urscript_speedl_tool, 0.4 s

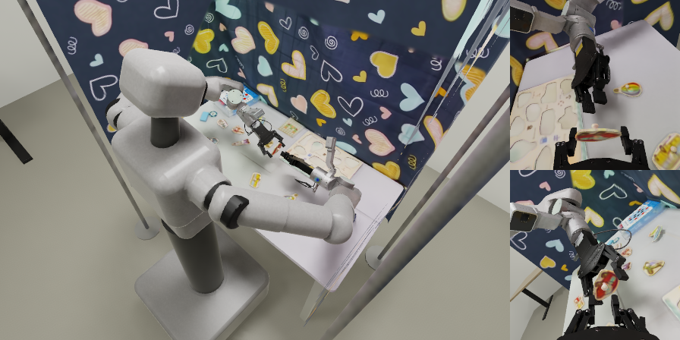R 124 986 819, -72 7 69, 54 67 51, 22. L 86 999 859, 65 46 -61, -75 24 -61, 60. Camera 1118, 0 80 60, 100 0 0

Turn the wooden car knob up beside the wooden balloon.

speedl(in_tool([-0.003, 0.001, 0.005, 0.01, 0.02, 0.06]), a=5) # right
rq_move(174) # right
speedl(in_tool([0.003, -0.001, 0.007, 0.06, 0.08, -0.07]), a=5) # left
rq_move(184) # left
